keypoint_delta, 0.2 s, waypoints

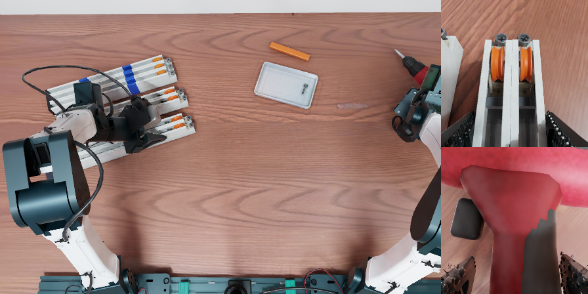R 456 828 387, 41 80 44, 74 -1 -67, 61. L -188 856 360, 73 64 25, 32 0 -95, 42. Camera 900, -4 94 34, 100 4 0

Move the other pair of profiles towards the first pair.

R502522497544495471482494524 L500500500486500540513500461
